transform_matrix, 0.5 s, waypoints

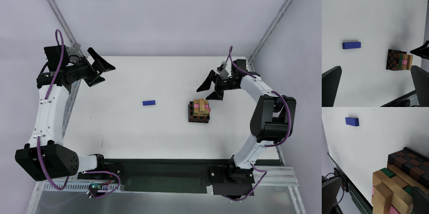R 385 -195 124, 30 70 -65, -5 -67 -74, 92. L 366 264 299, 75 -42 -51, 11 -68 72, 92. Camera -103 13 852, 48 2 -88, 2 -100 -1
right matrix: 0.953 -0.049 0.300 0.385 -0.254 -0.667 0.701 -0.195 0.166 -0.744 -0.648 0.124; gripper: 0.092
left matrix: 0.654 0.108 0.749 0.366 0.595 -0.685 -0.421 0.264 0.467 0.721 -0.512 0.299; gripper: 0.092

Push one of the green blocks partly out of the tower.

right matrix: 0.951 -0.034 0.306 0.384 -0.250 -0.664 0.704 -0.198 0.179 -0.747 -0.640 0.115
